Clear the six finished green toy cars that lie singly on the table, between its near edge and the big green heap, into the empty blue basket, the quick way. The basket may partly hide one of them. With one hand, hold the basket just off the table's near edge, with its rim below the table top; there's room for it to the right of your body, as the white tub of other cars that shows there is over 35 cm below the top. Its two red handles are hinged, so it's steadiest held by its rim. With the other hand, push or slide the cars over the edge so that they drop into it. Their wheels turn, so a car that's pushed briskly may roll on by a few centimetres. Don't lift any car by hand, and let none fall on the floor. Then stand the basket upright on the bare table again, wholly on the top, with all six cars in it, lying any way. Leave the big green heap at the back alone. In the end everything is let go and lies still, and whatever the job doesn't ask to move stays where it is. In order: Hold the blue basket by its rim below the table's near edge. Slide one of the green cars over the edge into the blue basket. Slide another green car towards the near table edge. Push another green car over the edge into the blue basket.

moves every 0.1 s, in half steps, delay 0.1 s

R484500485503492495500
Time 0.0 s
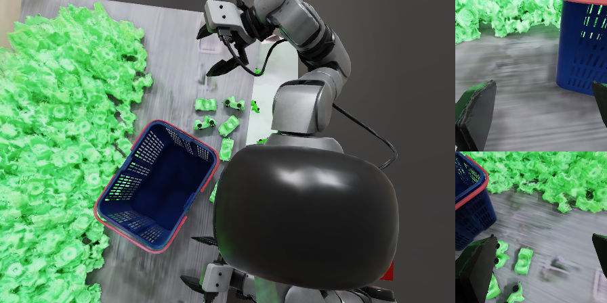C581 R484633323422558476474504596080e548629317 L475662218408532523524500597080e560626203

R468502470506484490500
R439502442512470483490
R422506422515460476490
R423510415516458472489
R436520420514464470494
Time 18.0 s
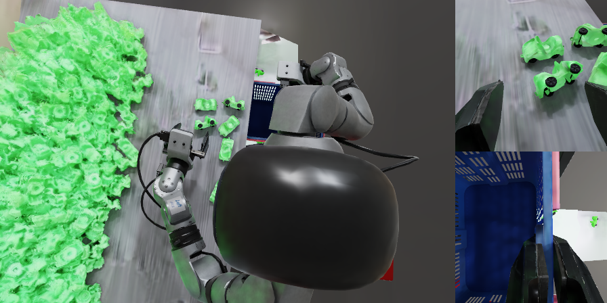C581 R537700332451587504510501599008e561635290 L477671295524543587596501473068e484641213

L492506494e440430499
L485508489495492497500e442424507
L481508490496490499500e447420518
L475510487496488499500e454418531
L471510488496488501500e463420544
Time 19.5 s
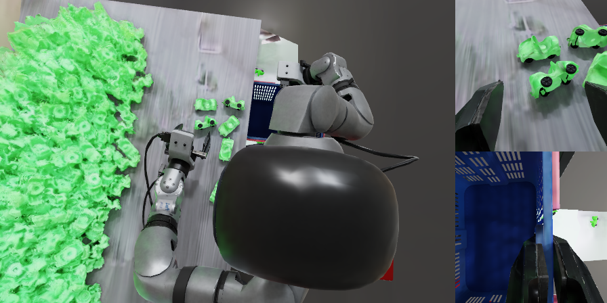C581 R537700332451587504510501599008e561634290 L477672295524543587597499474068e469619222

hold
L500512500
L498524499
L495540497502500500500
L497552495504500501500
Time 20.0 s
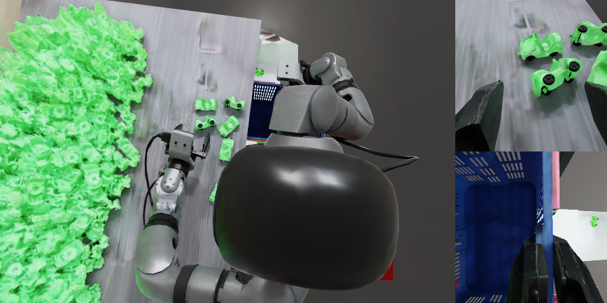C581 R537700332451587504510501599008e561634290 L477674295523542587597499475068e470621222

L495544495
L497530497
L508516515
L519512528
L533508552498504500500
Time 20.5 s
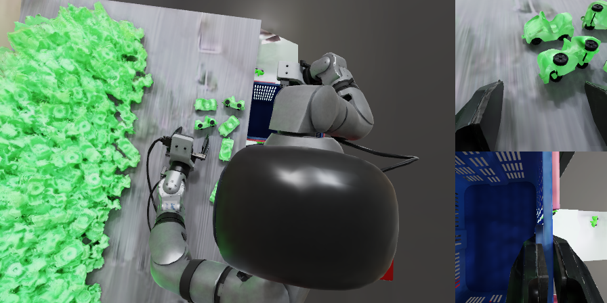C581 R537700332451587504510501599008e561634290 L477680296523540589597501475068e474628225

L536508566
L536506574
L535506572498498499500
L545506561
L555508553498500499500
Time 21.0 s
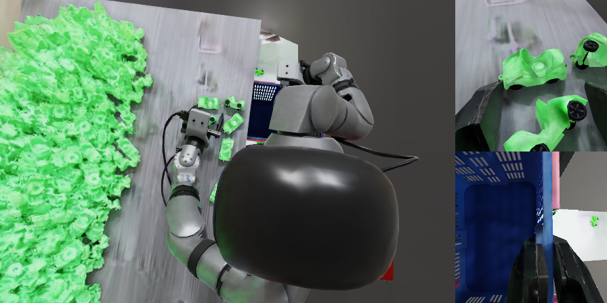C581 R537700332451587504510501599008e561634290 L486680312526540588596501471068e481631236

L568510538
L579508529
L586510517496502499500
L598510514498506499500
L601510503498512499500
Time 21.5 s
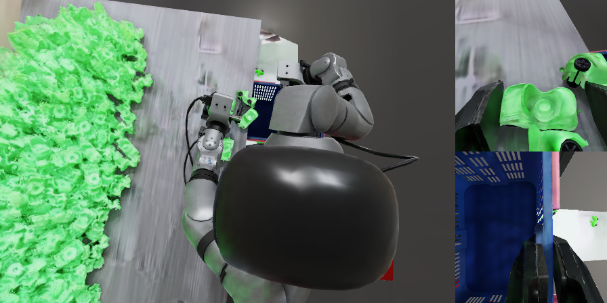C581 R537700332451587504510501599008e561634290 L500680320525540588596501473068e487632242

L601508491498518500500
L599508475498524500506
L603506464498528499506
L592504462498526499505
L583502467500524500500
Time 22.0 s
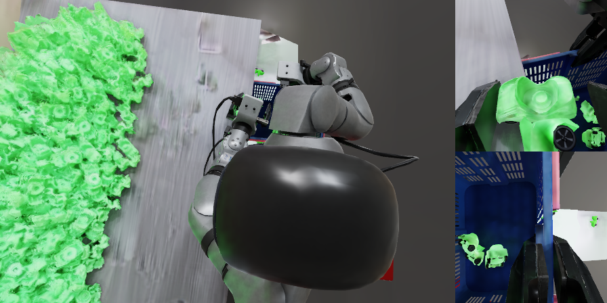C581 R537700332451587505510500599008e561634290 L519681318535541584592500461073e489632244

L550492478500516500500
L528480487500510500500e488496494
L500456490500504498506e467474491
L482434492500500498506
L448438481498494499500
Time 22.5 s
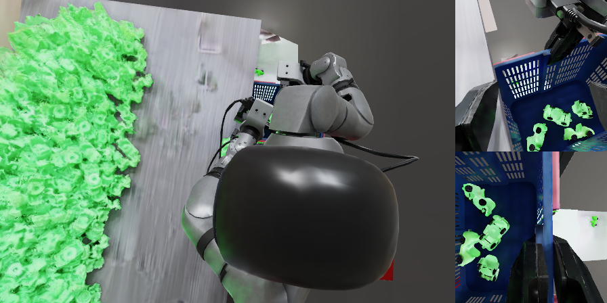C581 R537700332451587505510501599008e561634290 L522677314540543581589502454078e485629243

L421456469495486495500
L402476451495480495500
L404482440495480495500
L429486414499484494500
L445494394501488496500
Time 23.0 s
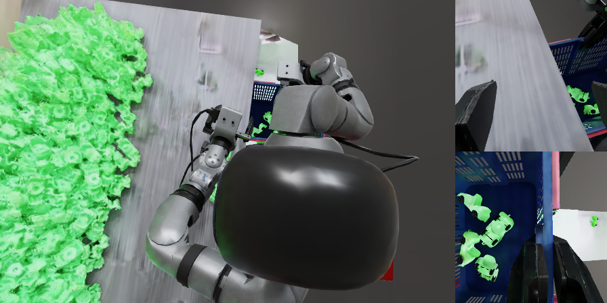C581 R537700332451587504510501599008e561634290 L501671304529547584594502467079e473619232

L475500374503492497494
L495500370505496497494
L506500365507498496494
L510502364507500496500e522502374
L516502394507502496500e529506393
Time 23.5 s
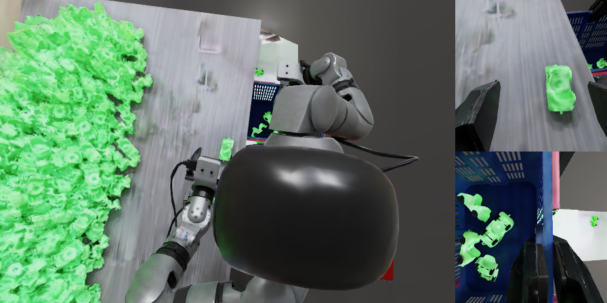C581 R537700332451587504510501599008e561634290 L490671277519545587598501478073e469615210

L519502424505506497500
L525496467505510497500
L517498484501506498500
L517502492
L515504494
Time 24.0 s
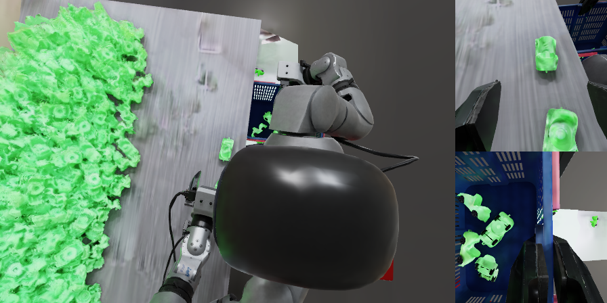C581 R537700332451587504510501599008e561634290 L490671265519542589598502478072e472615197

L515502494
L513502495
L513502495
L507504496
L503502497
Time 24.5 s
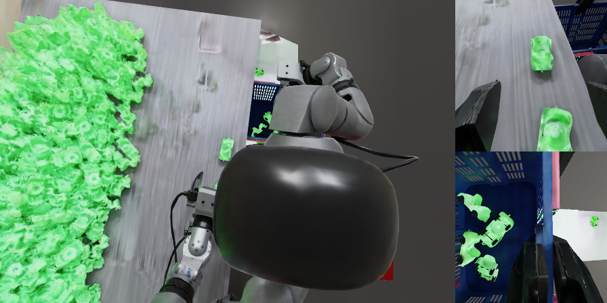C581 R537700332451587504510501599008e561634290 L492671264521542588597501477072e472616196

hold
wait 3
L502514500500502500500
L504528499502506500500
L504542501502510500500
L501548504504512501500e519550502
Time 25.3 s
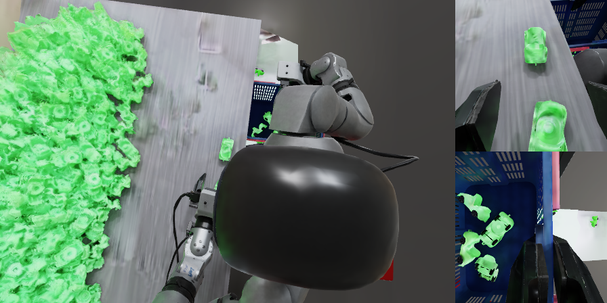C581 R537700332451587504510501599008e561634290 L493675264524543587597499474072e473618197

L497540503504510501500e518544498
L491528504505506503500
L487510524503500505500
L491500543503494503500
L491498568500486502500
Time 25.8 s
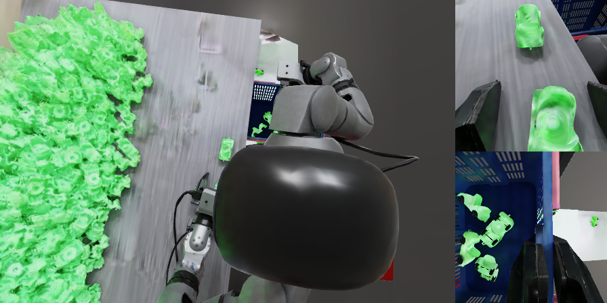C581 R537700332451587504510501599008e561634290 L494682265529541587595500469072e476626199

L486498583500480500500
L485498594500478500500
L482498592500476500500
L492500590500486500500
L504500589500496500500
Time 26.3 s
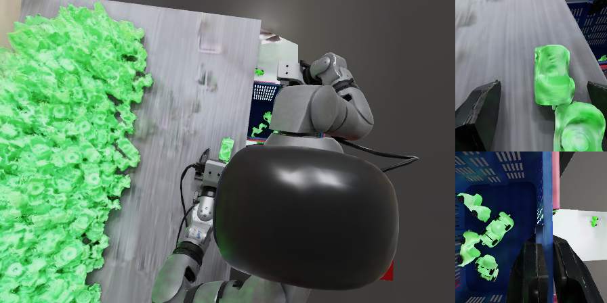C581 R537700332451587504510501599008e561634290 L494682283520541589598500478072e475630210

L523500583500512500500
L536498576500522500500
L548498567500528500494
L555498561500526500494
L562498553500524500493
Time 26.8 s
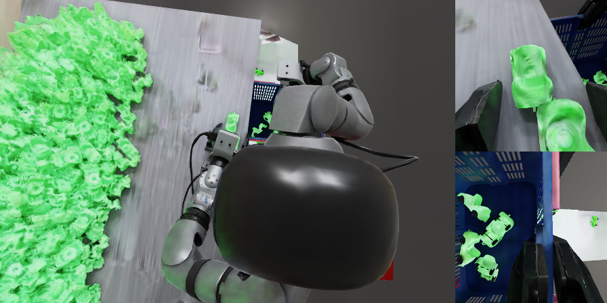C581 R537700332451587504510501599008e561634290 L504682299532541585593501464068e478634224

L567496548500522498495
L572498545500522498493
L574498544500520498495
L567498540500518498495
L559498534500516500500
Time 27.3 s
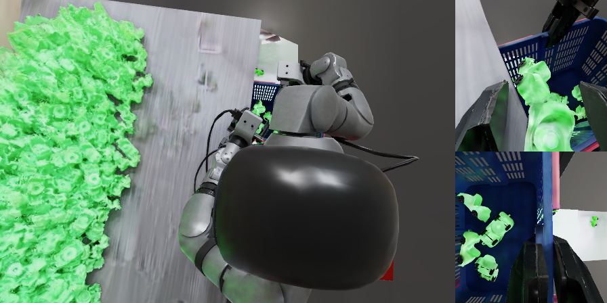C581 R537700332451587504510501599008e561634290 L520682308548541577585501447058e484635236

L529486520500508500505
L507474511500502500506
L476448502500496498521
L462422503501490496518
L419432488497474497511
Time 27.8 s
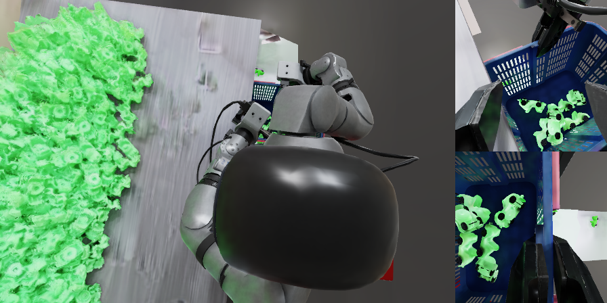C581 R537700332451587504510501599008e561634290 L521679310551544574582502443073e484633238

L394448477495460497500
L382464451495452497500
L390466433498452499500
L415468407500460498500
L434472392501466498500
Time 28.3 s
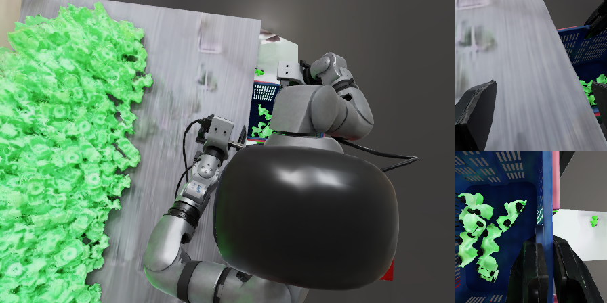C581 R537700332451587504510501599008e561634290 L496672298525549584596501471079e472623223

L463476410505476497500
L479478435506486501500
L498482476506496501500
L500488492
L501490506
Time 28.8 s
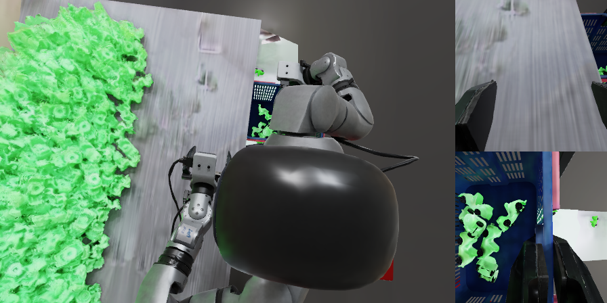C581 R537700332451587504510501599008e561634290 L488669281512549586599499486079e470619205

L499492506
L497492507
L497492507
L497494505
L497494505
L497494505
L499498502
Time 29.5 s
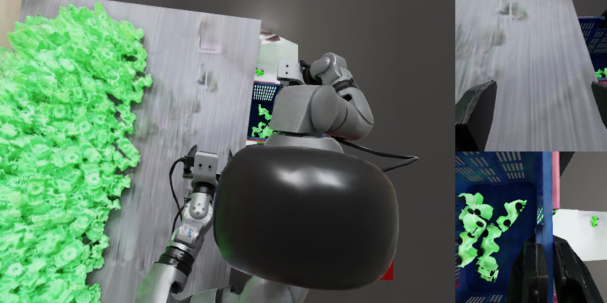C581 R537700332451587504510501599008e561634290 L489669282512548587599500486079e470619205

hold
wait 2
R515500501
R529500501
R557498505
R574494510
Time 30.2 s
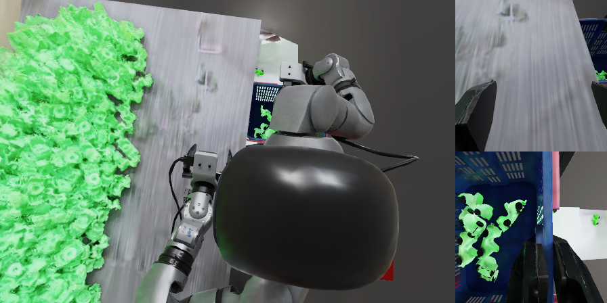C581 R540700332451587504510501600008e561634291 L488668282512547587599500486079e470618206

R578466511
R576440509
R548410512
R521394518
R494376518
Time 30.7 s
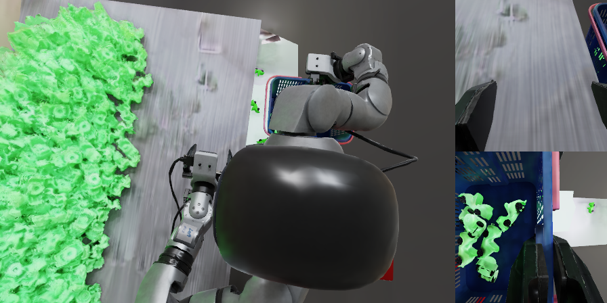C581 R555689333452588503510501600008e566627293 L488668282512547587599500486079e470618206

R481368517
R475356516
R473350515e530402489
R462348515e523392501
R448352516
